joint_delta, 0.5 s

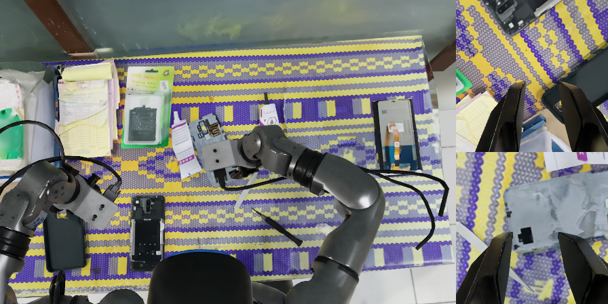R joints -84 -45 81 3 38 33 49, 271 -36 49, -9 38 -92, 98 17 -3, 37. L joints -86 103 -81 -14 -14 -18 -78, 203 233 120, -8 -11 -99, -81 59 0, 28. Camera 109 -22 937, 21 -1 -98, -4 -100 0

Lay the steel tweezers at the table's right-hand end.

R505466528514402306607497 L500500500500500500500501
